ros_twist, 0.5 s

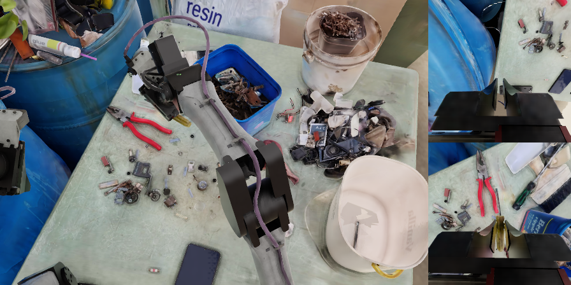R 447 83 119, 39 47 -80, 83 -54 9, 19. L 190 327 181, 42 0 -91, 0 -100 0, 13. Camera -25 -88 815, 49 5 -87, 11 -99 0

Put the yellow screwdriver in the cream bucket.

right_twist: {linear: {x: -0.067, y: -0.087, z: 0.043}, angular: {x: -0.02, y: 0.03, z: -0.23}}
right_gripper: {position: 0.000}
left_twist: {linear: {x: 0.000, y: 0.000, z: 0.000}, angular: {x: 0.00, y: 0.00, z: 0.00}}
left_gripper: {position: 0.013}
